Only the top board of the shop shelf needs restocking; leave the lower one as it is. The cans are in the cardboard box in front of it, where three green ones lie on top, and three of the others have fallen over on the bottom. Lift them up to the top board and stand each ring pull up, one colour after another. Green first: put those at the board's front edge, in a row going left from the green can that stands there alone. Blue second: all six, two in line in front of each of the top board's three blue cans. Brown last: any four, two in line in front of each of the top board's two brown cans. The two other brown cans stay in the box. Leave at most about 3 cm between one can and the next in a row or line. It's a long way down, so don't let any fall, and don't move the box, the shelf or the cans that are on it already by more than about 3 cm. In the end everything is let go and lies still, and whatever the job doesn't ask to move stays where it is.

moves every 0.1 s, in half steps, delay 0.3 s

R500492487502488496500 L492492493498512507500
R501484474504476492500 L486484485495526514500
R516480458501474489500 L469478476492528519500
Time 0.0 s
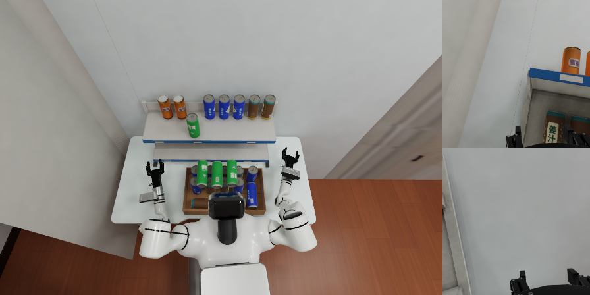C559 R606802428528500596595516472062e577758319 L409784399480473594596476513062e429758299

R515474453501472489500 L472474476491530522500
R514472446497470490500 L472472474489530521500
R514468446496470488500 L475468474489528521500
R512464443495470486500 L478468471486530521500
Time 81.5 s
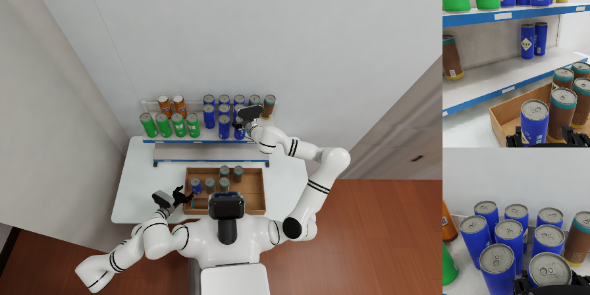C559 R523722419480565573596500526056e590667341 L457792360544550575586499450061e397723259

R500496503
R500496503
R500496503
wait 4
R499508511 L512514519
R499516521 L522526539
R501524514 L531526547
R499522506 L530520542
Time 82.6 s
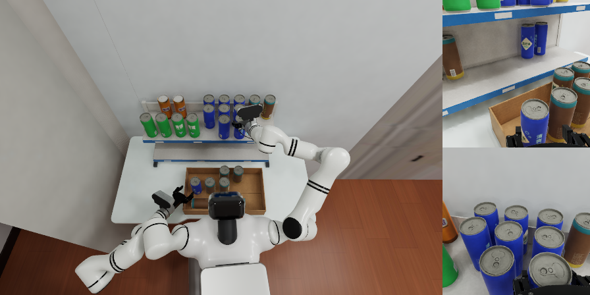C559 R523721420480564574596500526056e590667341 L457793361543550575587500450061e398724259

R498516501 L522512529
R499510498 L517510525
R500506497 L513512523
R500504497 L513510520
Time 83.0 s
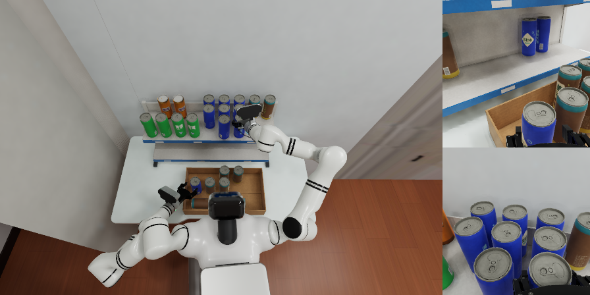C559 R523724423480564574597500526056e589669343 L462798368543550575587500450061e402734263

L512506519
L509506515
L510506513
L509506511
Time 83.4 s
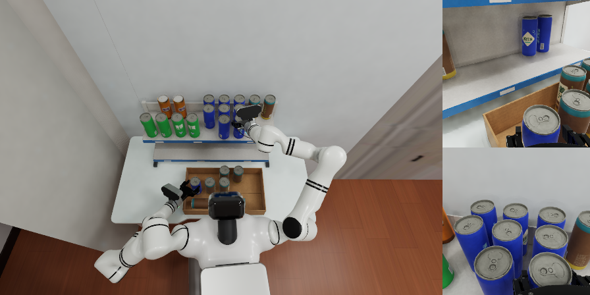C559 R523725423480564574596500526056e589669343 L464800372543550575587500450061e404739266

L508504514
L507504512
L505502506
hold
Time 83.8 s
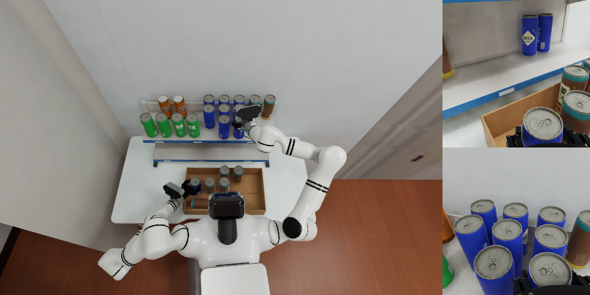C559 R523725423480565574596500526056e589669343 L465802374544550575587499450061e406741267

hold
hold
R500500500500500500514 L501498502500500500460
R500500500500500500507 L501498502500500500460
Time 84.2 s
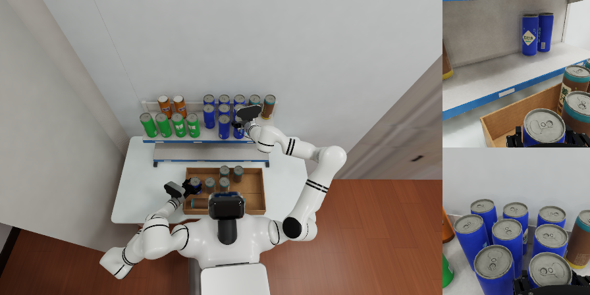C559 R523725423480565574596500526056e590669343 L466803375544550575587499450061e407743268

R500500500500500500506 L501498502500500500460
L500498500500500500460
L500498500500500500460
hold
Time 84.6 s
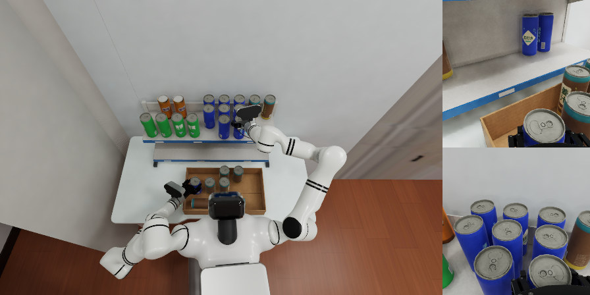C559 R523725423480564574596500526061e590669343 L466803375544550575587500450057e407743268

hold
R504494492 L500476500
R505486484 L500452500
R508474474 L499432506504504499490
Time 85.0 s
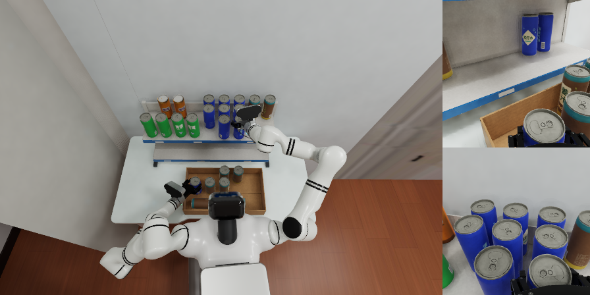C559 R523725423480564574596500526061e590669343 L466802375544550575587500450057e407743268

R510468464 L495430506502508499490
R514486462502498499500 L492430516500510500490
R515508463502494499500 L499430521503510500490e464470532
R514534469499490498500 L501432524503510500490e471476535
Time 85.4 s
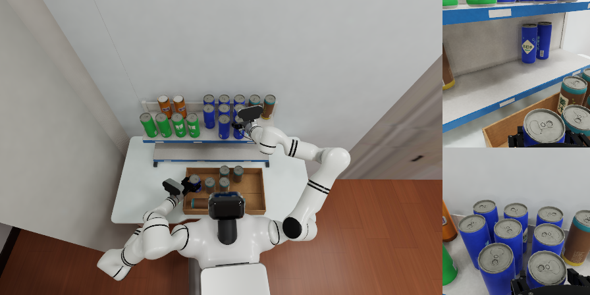C559 R524722419480565574596500526061e591667341 L466793376545550574586499449057e405740268

R515546476498490497500 L505432524499510498490
R513556477495492496500 L505432526500508500490
R511558479496492498500 L508432530503508500490
R509558478496490498500 L509434528501508502490
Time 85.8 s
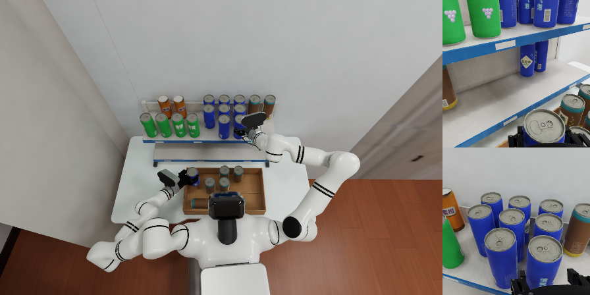C559 R526725411476565572595499532061e596666337 L464779380549550571583499444057e397734274

R507560480495490496500 L509430528501506502490
R504560479495490496500 L514430527e491482550
R502562476495488496500 L515432526e495484552
R503562478495488496500 L519434525500502500490
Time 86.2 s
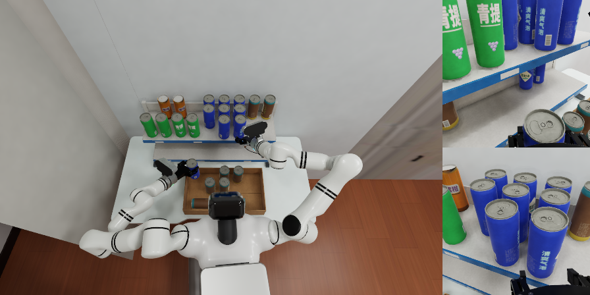C559 R527736407472567569592499538061e601670336 L465766386552550569581498441057e392727285

R503560478495490496500 L518432527
R502562476493490498500 L518430527501500502490
R502562476494488499500 L518430527500496503490
R505562476494488499500 L519430525501496504490e508468570
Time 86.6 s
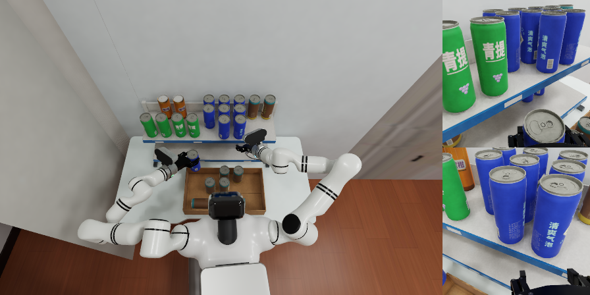C559 R528747403469570565589498545061e604675337 L467753391552551568580498440057e390722295

R503562475493490498500 L524426525504496505490e514468567
R503560475496490498500 L525430523501492502490
R501560474496488498500 L525428526504490502490
R504562472494490499500 L528428529504486502490
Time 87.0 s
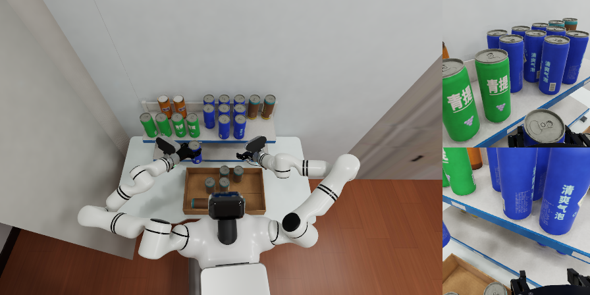C559 R528759399465572560585499552061e607681337 L470740396549553569583497444057e391714308

R503558475494492499500 L529430531502484503490
R505560474496490498500 L533434540505480504490
R503560475497490500500 L537440548507474502490
R505556476497492500500 L541456550507474502490
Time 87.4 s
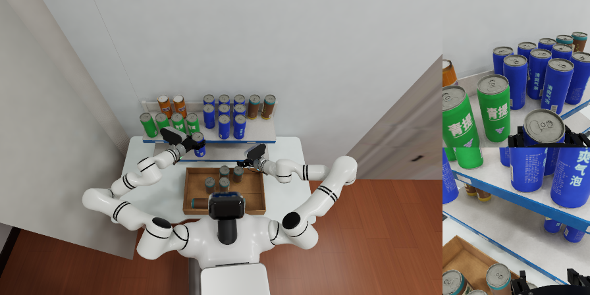C559 R529771394462574555581499558061e609689337 L475728400542554573588496452057e396705322

R503546480497494500500 L538472546508478501490
R502536483497496500500 L530484540506480501490
R501522489 L520486523504490499490
R501518492499496498500 L515490519506492501490
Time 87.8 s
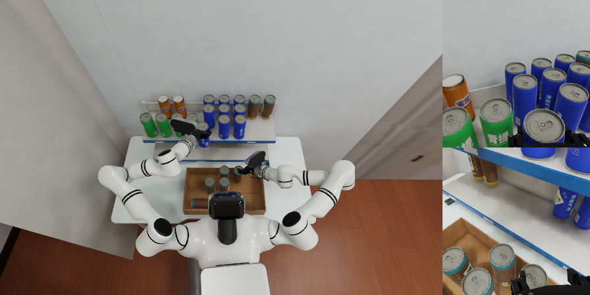C559 R530782389459575551577499563061e612696336 L481721410525554580596499471057e410695338

R500520493 L505500524503488500490
R501520492 L509498521504488499490
R501516492498498501500 L507496520504490499490
R502516493 L508498517503492500490
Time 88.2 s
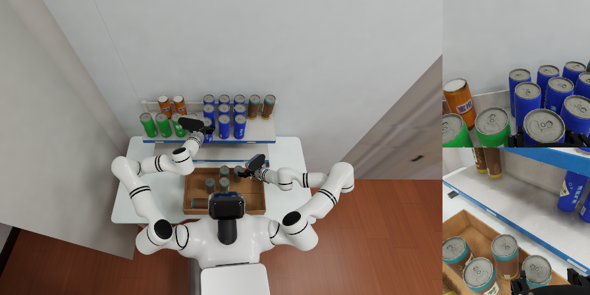C559 R530786387458576550576499565061e613700336 L484721415517552583598500480057e419693344

R502514496 L505496516503492500490
R501514494499498498500 L505496516503492500490
R502514493 L505496516504492499490
R499508496 L503496510
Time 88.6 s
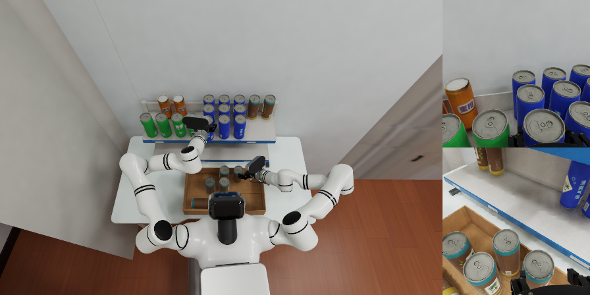C559 R530789386457576549575500566061e613702335 L485722418511552585599500487057e425694347

R499504498 L501496504
L498494504
L498494504
L498494504
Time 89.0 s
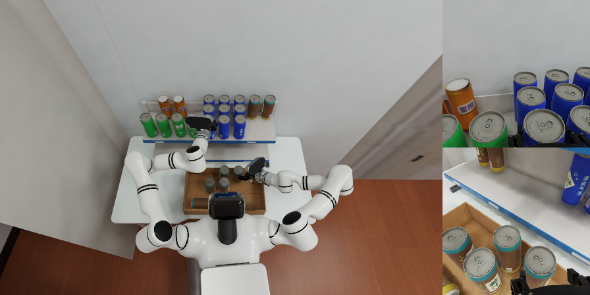C559 R531791385457577548575500566061e613704335 L486722420508551586600500491057e428694348

L498494504
L500496503
hold
hold
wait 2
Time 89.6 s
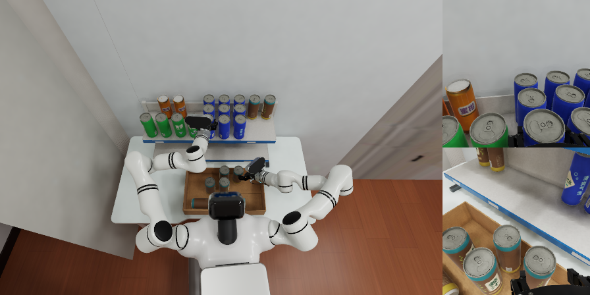C559 R531791385457577548575500566061e613704335 L485721420508550586600500491057e428694348

R490518510 L499508508
R482534519 L499514516
R481530515 L499516516
R481522512 L500512507
R484520512 L500508503
R486518511 L500508500
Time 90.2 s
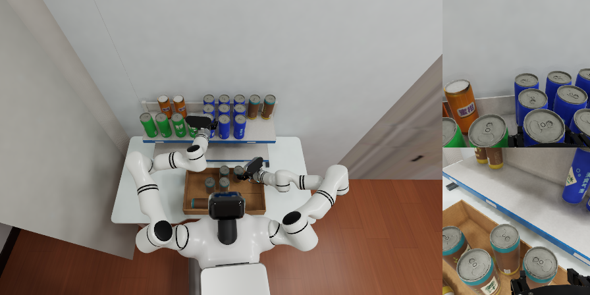C559 R529795388458577548575500566061e611708337 L485723422507550586600500491057e428695348

R489516509 L500506500
R490512507 L500506500
R492510506 L501504502
R490510507 L503504500
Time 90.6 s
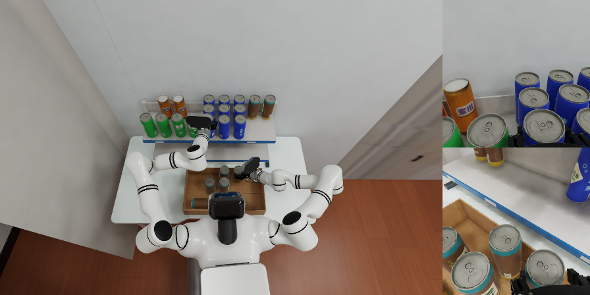C559 R526799390458577548575500566061e608712339 L485724423507550586600500492057e428696348

R492510506e496520498 L502506499
R492508506e499518496 L500506500
R498508501
hold
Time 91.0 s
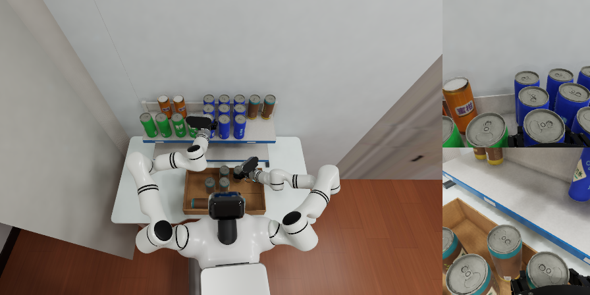C559 R525802392457577548575499567061e607714339 L485725423507550586600500491057e428697348

hold
hold
R502500499500498500460 L500500500500500500514
R502500499500498500460 L500500500500500500506
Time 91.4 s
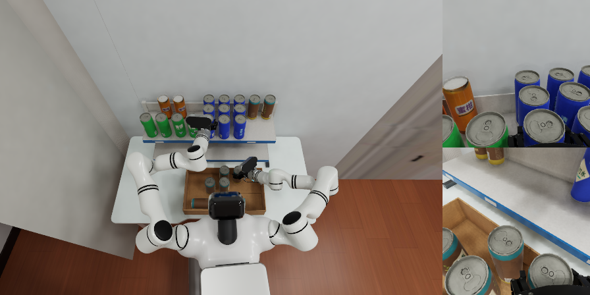C559 R524803392457577548575500567061e606716339 L485725423507550586600500492057e428697348

R503500500500500500460 L500500500500500500505
R501500502500500500460 L500504497
R500500500500500500460 L500504497
hold
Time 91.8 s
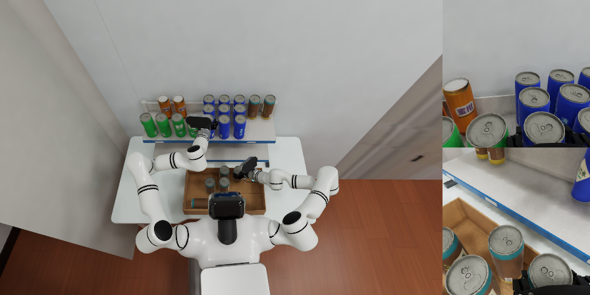C559 R524803392457577548574500567056e607716339 L485725424507549587600500492061e428697348

R500476500 L500498493
R500454500 L499492486
R498432501 L497486477
R500426497500500500490 L495482471
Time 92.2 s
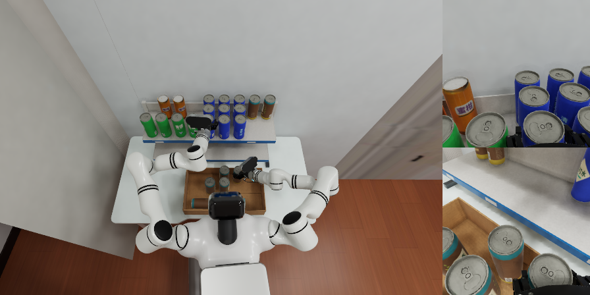C559 R524802392457577547574500567056e607715339 L485725423507550586600500491061e428697348

R505424496499504498490 L494478466498502501500
R504422499 L494476462
R504424499502504499490 L483488465492510503500
R506424501502506499490 L477500467485518504500
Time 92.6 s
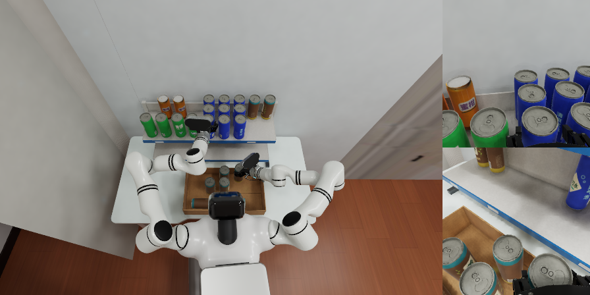C559 R525791390458578547575501566056e608704340 L485722418508550586600500491061e427695348

R505424504503504500490 L461510472482516503500
R506424508503506500490 L459516473484518505500
R506424511503506500490 L456520473485516504500
R504422512504506499490 L455522474485516504500
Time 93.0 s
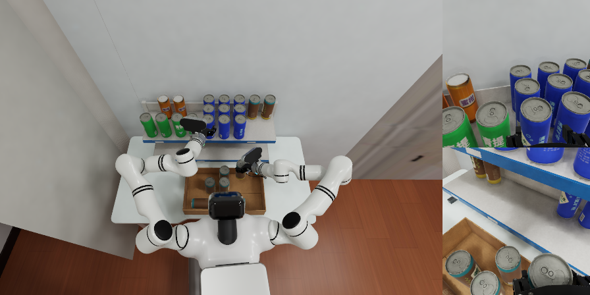C559 R527776389461579547578501562056e608691339 L483720410516556581598501481061e421692345

R507422515504508499490 L456524476486516505500
R505424516506508501490e500460477 L453526478487514503500
R507424520506508501490e500468477 L456526478488516501500
R510428520503508500490 L453528478490514503500
